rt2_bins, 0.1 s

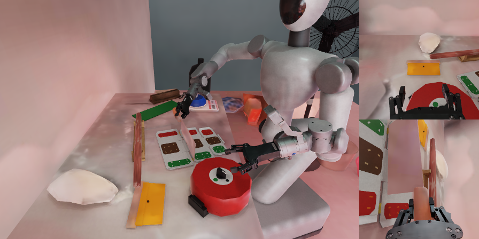R 484 -160 113, 65 64 -42, 51 4 86, 28. L 464 320 212, 92 -26 -30, -26 -96 4, 70. Camera 762 745 646, -25 -82 -51, -95 30 -1

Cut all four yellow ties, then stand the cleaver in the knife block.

0 129 128 126 128 128 128 255 128 128 128 128 128 128 0
